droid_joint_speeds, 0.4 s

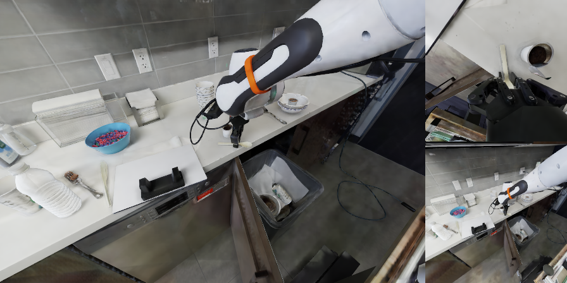R joints 48 33 -38 -107 28 134 137, 627 140 15, 3 0 -100, 62 -79 2, 31. Camera 245 466 451, 67 -37 -65, -52 -85 -5

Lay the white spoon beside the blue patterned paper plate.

[-0.01, -0.01, 0.01, -0.01, 0.01, 0.01, -0.01, 0.68]
